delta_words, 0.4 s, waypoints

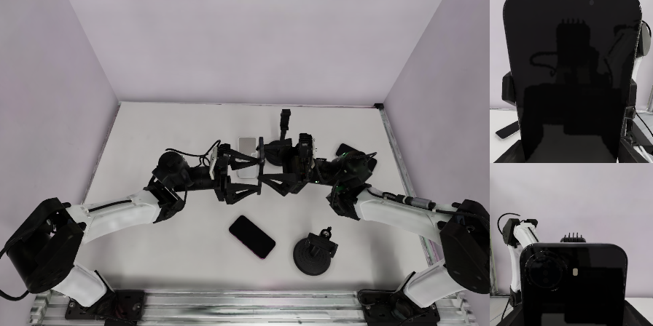R 48 528 348, -96 -27 0, -1 1 100, 72. L 31 574 347, 99 -13 1, 1 -3 -100, 72. Camera 888, 1 84 55, 100 -1 0

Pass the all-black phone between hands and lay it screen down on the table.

R down 1 tipaway 0 close 41 L right 0 tipaway 0 open 23
